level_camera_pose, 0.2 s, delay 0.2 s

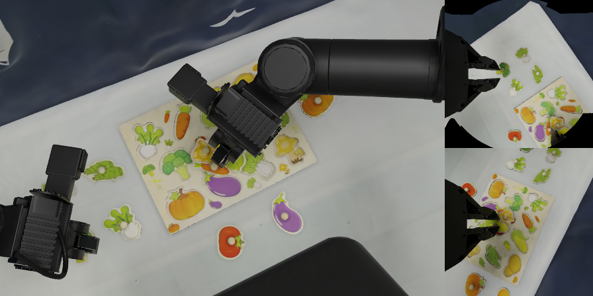R 11 1063 235, -12 99 -1, 63 8 78, 19. L -235 1014 67, 0 100 0, 99 0 -15, 25. Camera 1088, 0 98 22, 100 0 0
R503766309488599499563508578019 L441753267500600500599500485025

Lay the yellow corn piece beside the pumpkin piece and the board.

R503764309488599499563509577000 L441753267500600500599500485026
